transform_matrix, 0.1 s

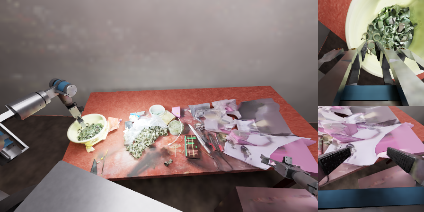R 626 -402 104, 74 1 -68, 2 -100 1, 92. L 475 710 90, 12 9 -99, -43 -89 -14, 22. Base. Head 21 43. Camera 47 20 855, 69 25 -68, 35 -94 0
right matrix: 0.677 0.018 0.736 0.626 0.021 -1.000 0.005 -0.402 0.736 0.012 -0.677 0.104; gripper: 0.092
left matrix: 0.892 -0.434 0.124 0.475 -0.446 -0.890 0.093 0.710 0.070 -0.138 -0.988 0.090; gripper: 0.022
base: 0.000 0.000 0.000
head: 0.359 0.749

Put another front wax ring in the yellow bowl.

right matrix: 0.678 0.018 0.735 0.626 0.021 -1.000 0.006 -0.402 0.735 0.012 -0.678 0.104
left matrix: 0.893 -0.432 0.123 0.476 -0.444 -0.892 0.092 0.712 0.070 -0.137 -0.988 0.072; gripper: 0.015
